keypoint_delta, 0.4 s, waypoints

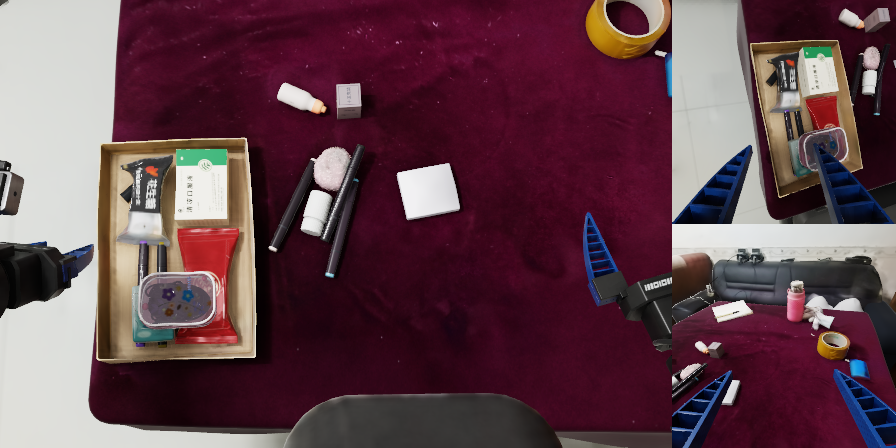R 335 905 224, -26 26 93, 96 1 27, 102. L -320 961 191, 28 87 40, 96 -26 -11, 60. Camera 1151, 0 97 23, 100 0 0

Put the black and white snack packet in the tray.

L496496494504499500495501500
